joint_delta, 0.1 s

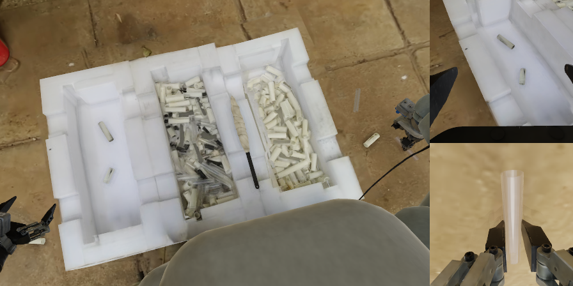R joints -28 37 -54 26 38 -30 -38, 251 -721 15, -19 -22 -96, 39 -91 14, 17. L joints 110 -63 -85 -114 -20 25 62, 294 447 362, 73 -32 -61, -40 -92 1, 101. Camera 107 37 1185, 27 -6 -96, -23 -97 0

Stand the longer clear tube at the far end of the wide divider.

R502485502527501488506483
